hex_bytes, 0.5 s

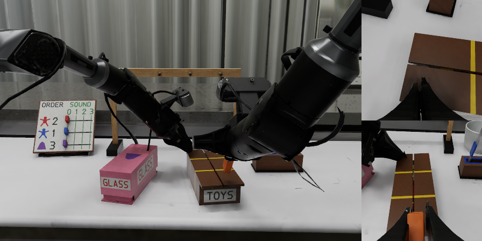R 90 191 556, -9 43 90, 100 1 10, 12. L 19 261 756, 67 72 19, 26 1 -96, 0. Camera 323, 0 25 97, 100 0 0

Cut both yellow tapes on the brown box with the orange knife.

7F88077FF8067FB809FFF800800800800800800FFF
